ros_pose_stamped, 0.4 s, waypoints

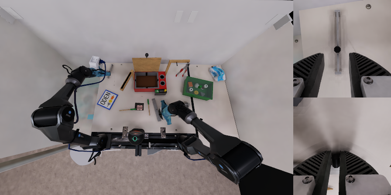R 181 -134 14, -4 16 -99, -97 -26 0, 12. L 500 309 73, 57 -10 -82, -17 -98 -1, 35. Camera 115 -16 691, 28 -1 -96, 2 -100 1
right_pose: {position: {x: 0.1815, y: -0.1340, z: 0.0144}, orientation: {x: -0.790, y: 0.608, z: 0.065, w: 0.051}}
right_gripper: {position: 0.0117}
left_pose: {position: {x: 0.5004, y: 0.3095, z: 0.0731}, orientation: {x: 0.950, y: -0.084, z: 0.301, w: 0.023}}
left_gripper: {position: 0.0347}

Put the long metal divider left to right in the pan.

right_pose: {position: {x: 0.1811, y: -0.1324, z: 0.0133}, orientation: {x: -0.789, y: 0.608, z: 0.066, w: 0.051}}
right_gripper: {position: 0.0336}
left_pose: {position: {x: 0.5004, y: 0.3094, z: 0.0731}, orientation: {x: 0.950, y: -0.085, z: 0.301, w: 0.023}}
left_gripper: {position: 0.0336}
